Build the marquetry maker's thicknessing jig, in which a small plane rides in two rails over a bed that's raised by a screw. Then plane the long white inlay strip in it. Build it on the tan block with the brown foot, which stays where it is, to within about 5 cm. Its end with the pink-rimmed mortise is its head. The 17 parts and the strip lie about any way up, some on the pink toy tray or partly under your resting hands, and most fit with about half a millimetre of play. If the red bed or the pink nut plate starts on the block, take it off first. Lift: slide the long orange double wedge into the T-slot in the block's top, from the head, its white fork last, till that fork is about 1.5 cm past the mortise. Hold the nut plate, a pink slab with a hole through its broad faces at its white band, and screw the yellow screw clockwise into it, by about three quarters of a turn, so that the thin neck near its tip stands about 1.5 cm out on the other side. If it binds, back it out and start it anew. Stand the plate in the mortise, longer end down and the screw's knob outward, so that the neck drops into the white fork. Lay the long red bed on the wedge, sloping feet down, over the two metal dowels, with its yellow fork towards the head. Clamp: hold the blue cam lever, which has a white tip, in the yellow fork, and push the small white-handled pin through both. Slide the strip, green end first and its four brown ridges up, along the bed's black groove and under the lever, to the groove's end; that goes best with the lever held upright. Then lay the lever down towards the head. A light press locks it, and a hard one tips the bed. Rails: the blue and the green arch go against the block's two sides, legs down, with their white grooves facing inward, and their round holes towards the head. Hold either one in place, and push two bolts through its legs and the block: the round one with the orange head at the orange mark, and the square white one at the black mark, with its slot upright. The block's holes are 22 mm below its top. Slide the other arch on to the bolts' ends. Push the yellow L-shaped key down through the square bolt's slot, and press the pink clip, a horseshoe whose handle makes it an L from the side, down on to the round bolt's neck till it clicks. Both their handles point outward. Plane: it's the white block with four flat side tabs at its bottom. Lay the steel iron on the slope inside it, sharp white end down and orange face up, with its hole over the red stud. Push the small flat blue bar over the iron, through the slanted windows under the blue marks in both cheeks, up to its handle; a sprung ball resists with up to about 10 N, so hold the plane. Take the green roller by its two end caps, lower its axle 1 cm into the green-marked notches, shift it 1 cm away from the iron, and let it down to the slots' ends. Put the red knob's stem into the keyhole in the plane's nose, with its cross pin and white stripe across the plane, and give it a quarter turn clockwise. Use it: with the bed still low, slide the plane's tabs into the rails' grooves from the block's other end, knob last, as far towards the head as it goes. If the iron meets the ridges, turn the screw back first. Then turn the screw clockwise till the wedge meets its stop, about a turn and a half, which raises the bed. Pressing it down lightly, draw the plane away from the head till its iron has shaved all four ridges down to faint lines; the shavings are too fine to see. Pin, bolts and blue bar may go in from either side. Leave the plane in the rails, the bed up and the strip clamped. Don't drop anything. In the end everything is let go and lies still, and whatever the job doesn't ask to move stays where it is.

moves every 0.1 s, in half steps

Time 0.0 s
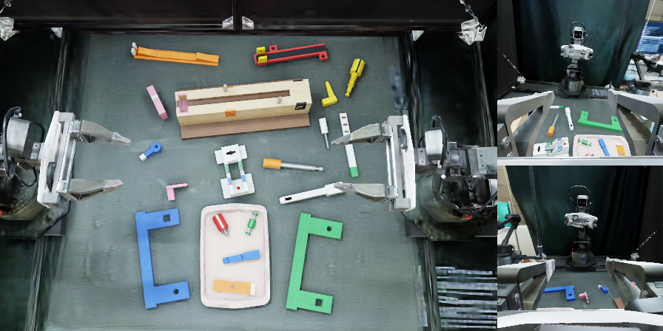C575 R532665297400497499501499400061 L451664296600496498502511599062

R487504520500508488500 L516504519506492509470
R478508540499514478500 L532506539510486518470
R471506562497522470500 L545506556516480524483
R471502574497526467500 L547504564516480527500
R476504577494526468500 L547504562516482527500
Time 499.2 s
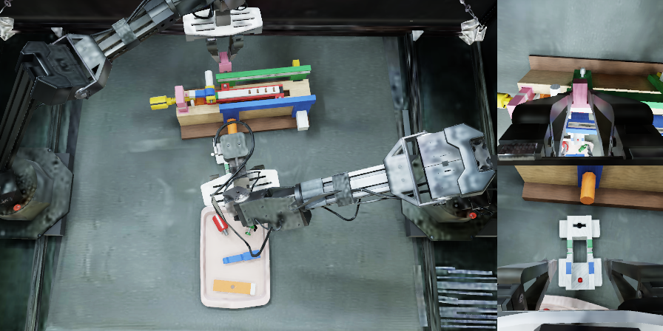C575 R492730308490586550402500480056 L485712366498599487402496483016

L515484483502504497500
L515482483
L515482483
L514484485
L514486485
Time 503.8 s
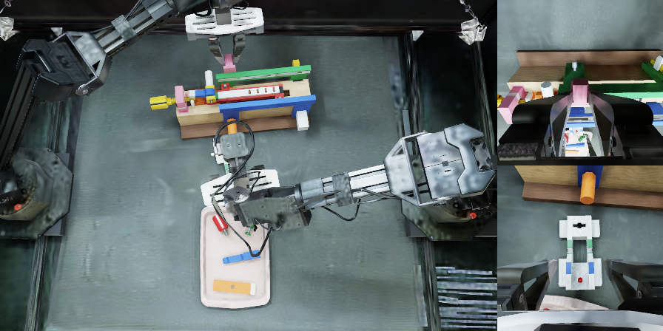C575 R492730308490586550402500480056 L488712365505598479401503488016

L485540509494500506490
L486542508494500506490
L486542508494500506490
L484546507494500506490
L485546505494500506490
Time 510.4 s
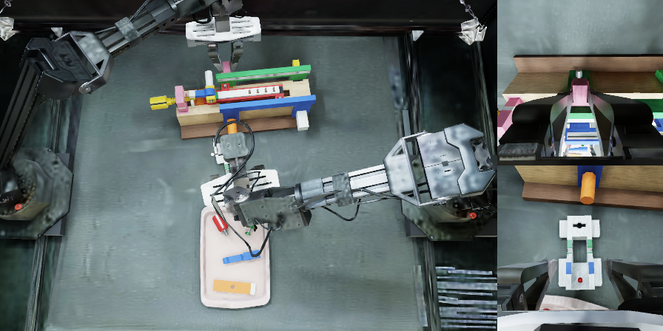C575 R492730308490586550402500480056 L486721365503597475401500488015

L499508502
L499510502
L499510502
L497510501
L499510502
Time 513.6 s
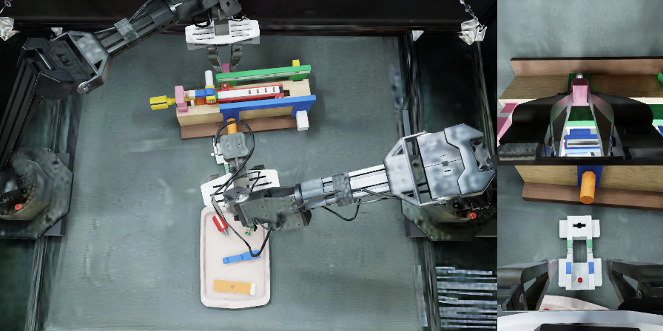C575 R492730308490586550402500480056 L486723365504597475401501488015

L500534500
L500538500
L500540500
L500540500
L500522500
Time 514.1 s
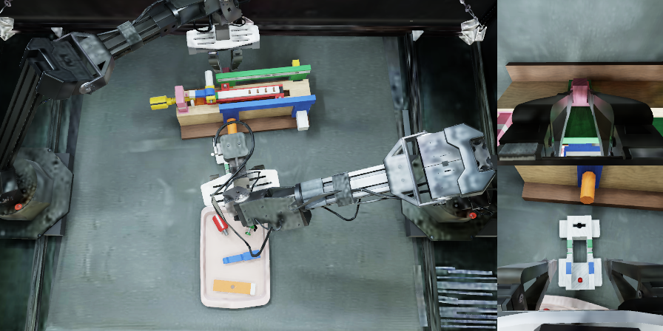C575 R492730308490586550402500480056 L486728365503597476401500488015

L500508500
L500504500
L500504500
L500504500
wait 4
L500506500
L500508500
L501508498
L500510500
L500514500
L500516500
L500514500
L500514500
L500514500
L500514500
L500514500
L500514500
L500514500
L500514500
L500514500
L500514500
L500514500
L500514500
L500514500
L500506500500500500514
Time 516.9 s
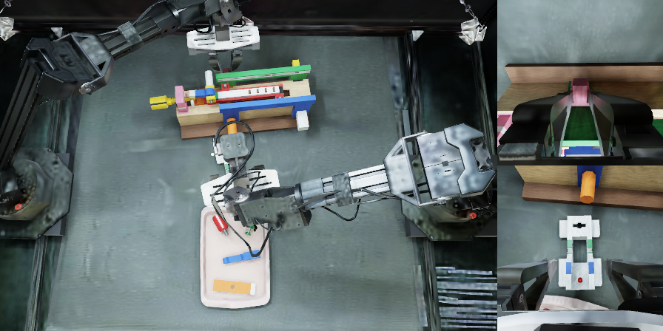C575 R492730308490586550402500480056 L486729365503597476401500488017

L500498500500500500507
R500516504 L500478500504500500500
R498534508 L498458503507500500500
R500532507 L500458504507500500500
R503534511 L501444506511498497500
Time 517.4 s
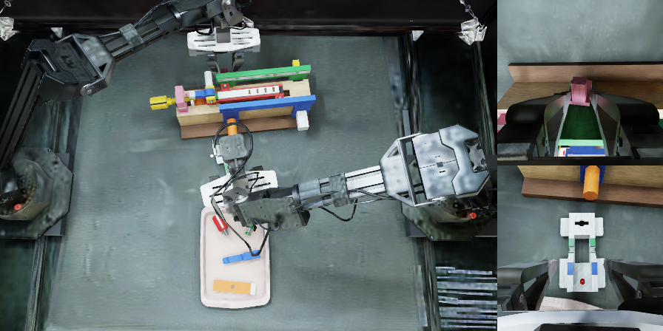C575 R491734308489586549402499479056 L486728365500597477401498490022

R503534511 L503438507515498498500
R503534511 L502436508517498496500
R503528511 L500446512515498495500
R504522509 L498450518514496497500
R502522508 L498456515514496497500
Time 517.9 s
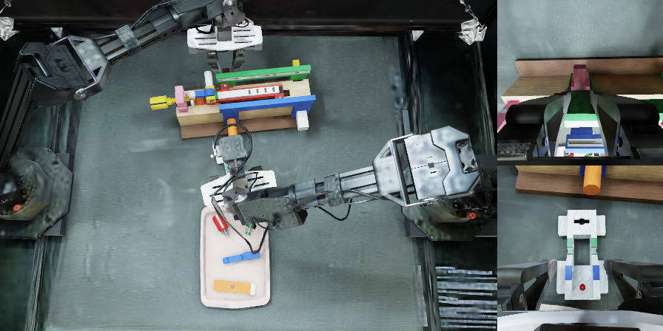C575 R491738309489586549402499479056 L486722364499599485400498491022

R504522509 L498456515514496497500
R504522509 L498454515514496497500
R504522509 L496458514512496496500
R505520508 L496462514510496495500
R505514508 L496466514509496496500
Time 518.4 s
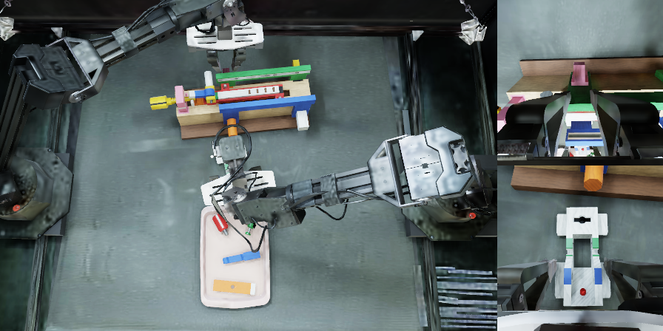C575 R491741310489586549402499479056 L486718364499600490400498491022

R504508505 L496472514507496497500
R504506505 L496476514505496496500
R504506505 L496476514505496496500
R504506505 L496476514505496496500
R504506505 L496476514505496496500
R503506502 L496476514503496495500
R503506502 L496476514503496495500
R503506502 L496476514505496496500
R504504505 L496476514505496496500
R504504505 L496476514505496496500
R502504504 L496476514505496496500
L496476514505496496500
L496476514503496495500
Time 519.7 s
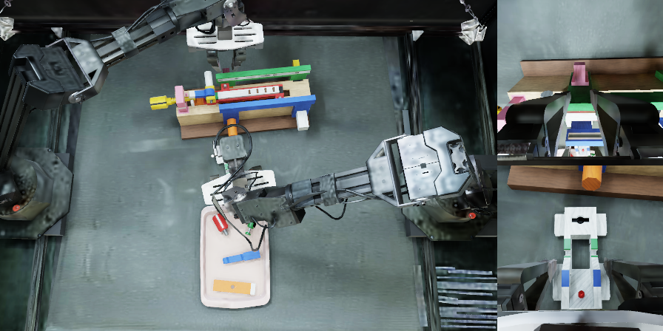C575 R491742310489586550402500479056 L486718364499600491400498491022

L496476514503496495500
L496480514502496497500
L495484511502496497500
L497482512502496497500
L497484512502496497500
L497484512502496497500
L497484512502496497500
L497484512502496497500
L497484512502496497500
L497484512502496497500
L497484512502496497500
L498486511
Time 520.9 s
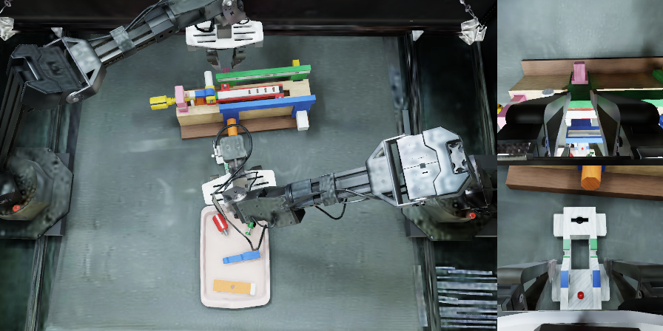C575 R491742310490586550402500479056 L486716364500600492400499490022

L498488511
L498494508
L500496504
hold
hold
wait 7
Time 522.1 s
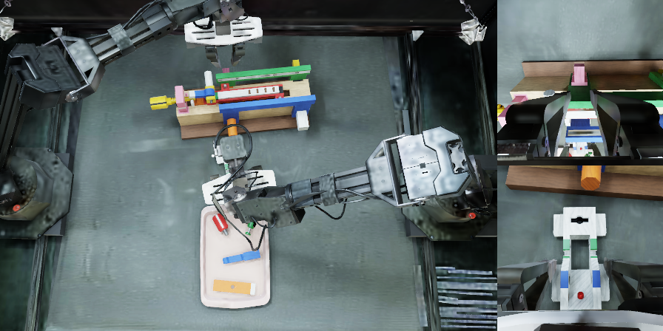C575 R491743310490586550402500479056 L486715365501600492401500489022

R500498500498500499460
R500498500499500502460
R501500498499500502460
R500498500500500500461
R500498500500500500461
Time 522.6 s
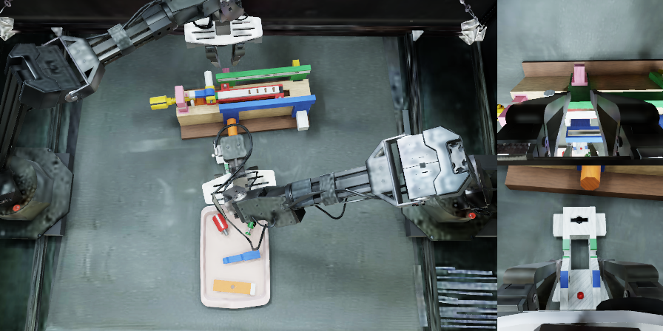C575 R491743310490586549402500480040 L486715365501600492401500489022

R498498499500500500461
R498474499 L488476504503498499500
R498452499 L476454509503496499500
R490442486496494502490 L462436512503494499500
R479434473494490506490 L456436515503492499500
R473436464493488507490 L451436515502492501500
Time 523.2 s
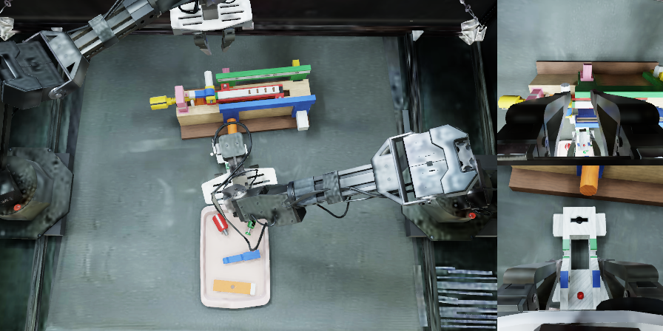C575 R492738309491587548403503478040 L481703368503600495401502486022

R466442444491480504490 L446442511502492501500
R460444424486470503490 L443444509502492501500
R464450421486470503490 L448454508502492501500
R467446423486468503490 L444460508501492503500
R469444425487464502490 L439464507501490503500
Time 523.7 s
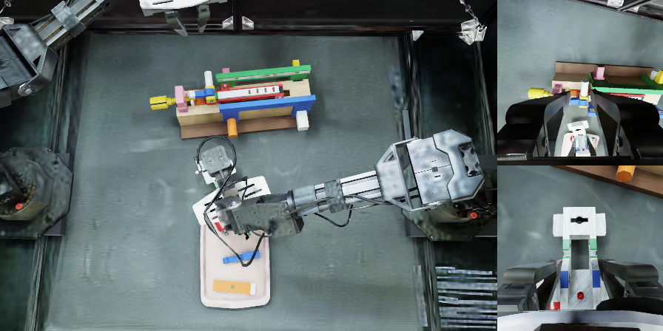C575 R487733297486591539409504459040 L469690370504600497402504479022

R475450442489472503490 L452478506499492502500
R476448443489468503490 L455486505501492503500
R479444442488462500490 L451490503501492503500
R482440442487456499490 L455492500501492503500
R485440444487456499490 L460498504499492502500
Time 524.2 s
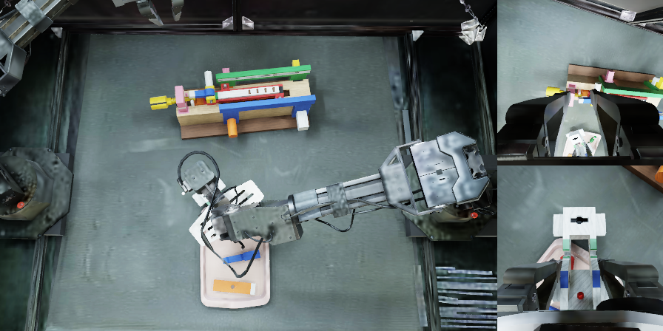C575 R485728288484595527424506435040 L459683372505600500404505473022

R487440452486456501490 L466506502499494502500
R489442460487454499490 L468510502499494502500
R491444469487454499490 L468510502
R493444477488456500490 L468512502501494503500
R494446487487458502490 L467516501500494504500
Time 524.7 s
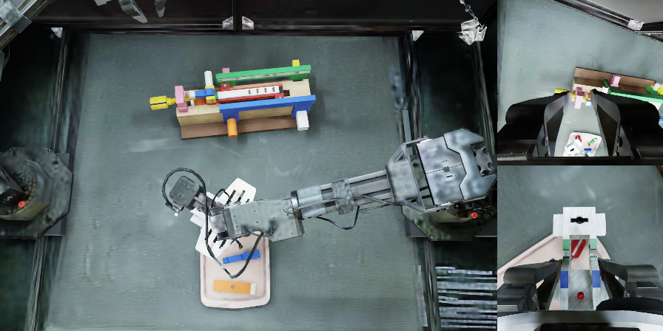C575 R486723282485598514452505412040 L452681372506600501405506469022

R495446492488458504490 L468516499498496503500
R497448498488456504490 L469518500498494503500
R500452500489456503490 L468520502499494502500
R504458505489456503490 L469520500
R505458508488456504490 L469522500499496502500
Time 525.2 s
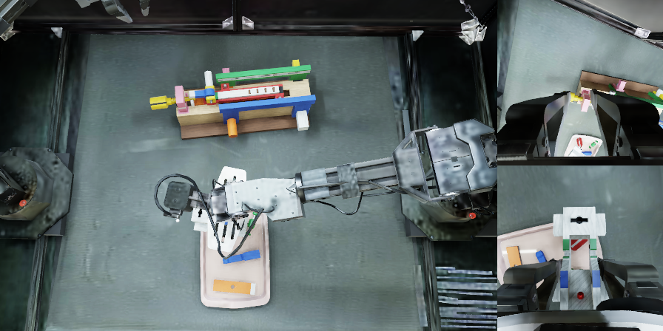C575 R487719283486599502486500401040 L445681372507600503407508464022

R507460511490456505490 L471524498498494503500
R509464512490458505490 L471526498500496504500
R510468514490456505490 L471528498500496504500
R511470516490456505490 L471528498498496503500
R513472520489458507490 L472528497498494503500
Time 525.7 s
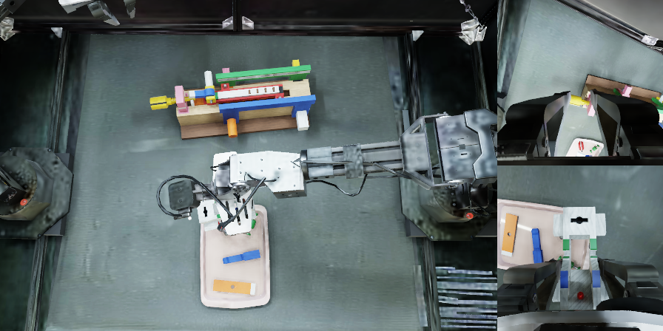C575 R490717288488599491521494402040 L438683372507600505409508460022

R513474520489458507490 L469528497498494503500
R515478521489456510490 L470530496
R517480522489456510490 L470530496498496503500
R517482522488456512490 L473532495498496503500
R518484525488458512490 L473530495498496503500
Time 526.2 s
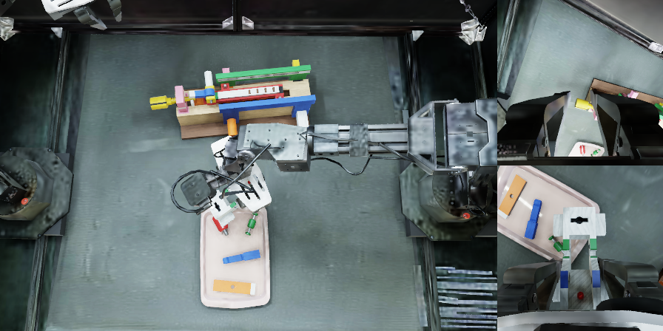C575 R494718295491598481554489416040 L432684370507599507411510456022

R519488526488458512490 L471532494498496503500
R522490525487458513490 L471532494498496503500
R524494526487458513490 L474532493498496503500
R524498526486460515490 L474532493497496505500
R526502526486460515490 L474532493497496505500
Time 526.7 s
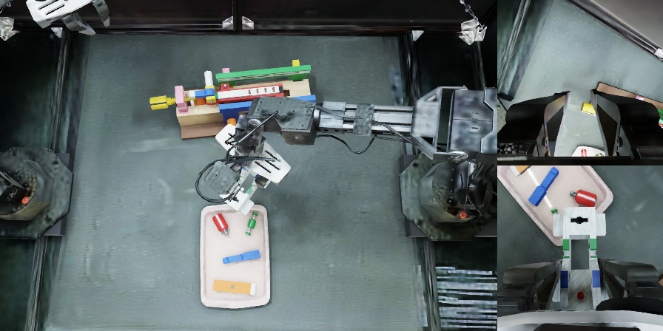C575 R500721303493595471579487441040 L426686369507599509412511453022

R529504525486460515490 L475534491497496505500
R531510526486460515490 L475534491497496505500
R532514524485460517490 L475532491495496504500
R537522523485460517490 L475532491495496504500
R540528522485462517490 L475530491496496502500
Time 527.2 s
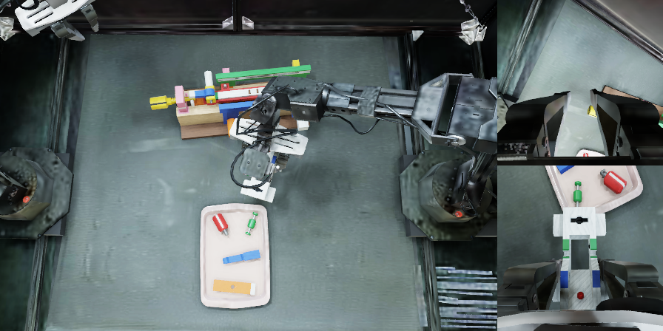C575 R508727311496592461596492472040 L420688367507599510414511450022

R527518510489476510490 L485528493
R523520505489482507490 L492526498495500504500
R523526500489480507490 L499526497494502506500
R525528501489480507490 L500524500494502506500
R522524502490484505490 L501524498494502506500
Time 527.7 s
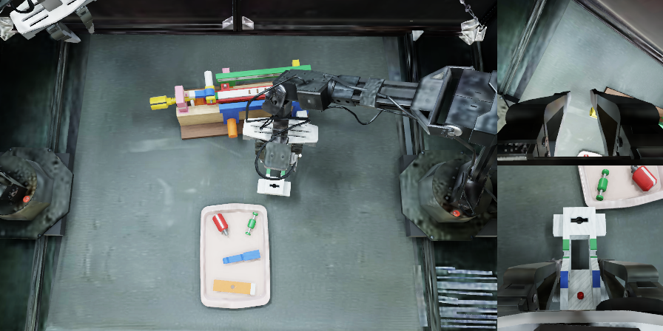C575 R515732314498589455599496489040 L418689367507599511415512449022

R513514498491492504490 L503524499495502504500
R510514495492494502490 L503524499493502503500
R510512495492494502490 L501524498493502503500
R510514495493494503490 L503524499492502505500
R510512495493494503490 L500524500494502506500
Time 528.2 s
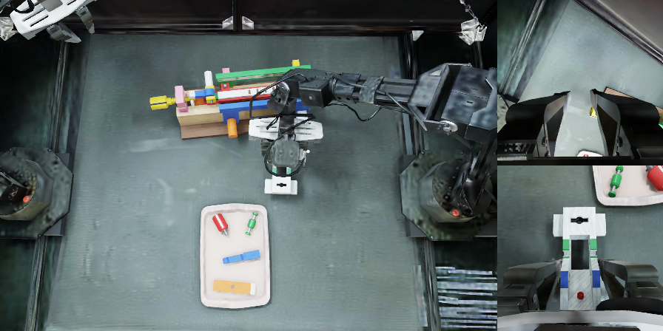C575 R518735315500588452600498495040 L418689366507599511415512449022

R510512495493494503490 L501524498494502506500
R510512495492494502490 L502524501494502506500
R506508494493496503490 L503524499493502503500
R502506492494498501490 L503524499493502503500
R501502491 L503524499492502505500
